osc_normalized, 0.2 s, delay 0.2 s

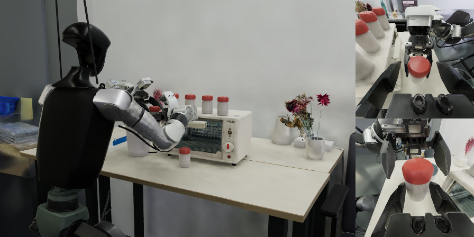R 324 -43 169, 14 97 -21, 99 -14 -2, 41. L 322 -41 209, -9 -91 -41, -100 9 1, 69. Camera -730 -816 412, 83 53 -18, 54 -84 0

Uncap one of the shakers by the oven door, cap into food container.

[-0.002, -0.002, 0.000, 0.000, 0.000, 0.000, 0.26, 0.000, 0.000, 0.000, -0.001, 0.007, -0.001, 0.26]
